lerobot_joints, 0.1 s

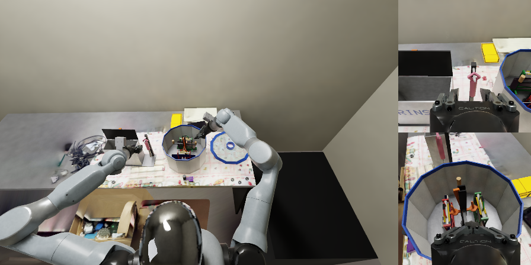R joints -131 -67 80 51 81 -17 -56, 688 -59 210, 18 57 -80, 96 -30 0, 0. L joints 113 24 -83 -111 -126 25 -39, 606 282 273, 75 -7 -66, -9 -100 0, 44. Camera -51 -62 1164, 64 -2 -77, -5 -100 -2
{"right_j1.pos": -131.4, "right_j2.pos": -67.4, "right_j3.pos": 80.3, "right_j4.pos": 51.5, "right_j5.pos": 81.2, "right_j6.pos": -17.1, "right_j7.pos": -56.1, "right_grip.pos": 0, "left_j1.pos": 112.8, "left_j2.pos": 23.7, "left_j3.pos": -83.5, "left_j4.pos": -111.2, "left_j5.pos": -125.6, "left_j6.pos": 25.3, "left_j7.pos": -38.8, "left_grip.pos": 44}

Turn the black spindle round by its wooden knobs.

{"right_j1.pos": -135.6, "right_j2.pos": -70.6, "right_j3.pos": 80.0, "right_j4.pos": 44.9, "right_j5.pos": 80.7, "right_j6.pos": -15.3, "right_j7.pos": -57.2, "right_grip.pos": 0, "left_j1.pos": 106.7, "left_j2.pos": 23.3, "left_j3.pos": -84.7, "left_j4.pos": -104.6, "left_j5.pos": -130.6, "left_j6.pos": 38.7, "left_j7.pos": -37.4, "left_grip.pos": 45}
